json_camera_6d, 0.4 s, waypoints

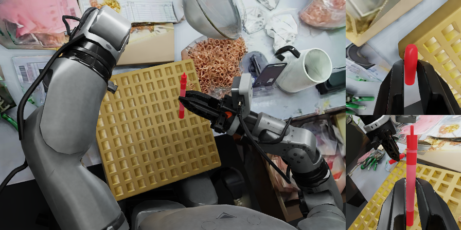R 23 -32 610, -92 -40 4, 32 -67 68, 10. L -158 -61 628, -27 22 94, 89 44 16, 13. Camera 856, 31 -9 -95
{"right": {"position": [0.023, -0.032, 0.610], "rotation": [0.240, -0.633, -0.736, 0.317, -0.666, 0.676], "gripper": 0.010}, "left": {"position": [-0.158, -0.061, 0.628], "rotation": [0.372, -0.872, 0.316, 0.887, 0.435, 0.156], "gripper": 0.013}}

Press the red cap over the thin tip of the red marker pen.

{"right": {"position": [0.027, -0.032, 0.615], "rotation": [0.183, -0.596, -0.782, 0.330, -0.712, 0.620], "gripper": 0.000}, "left": {"position": [-0.155, -0.066, 0.604], "rotation": [0.434, -0.887, 0.160, 0.885, 0.452, 0.107], "gripper": 0.000}}
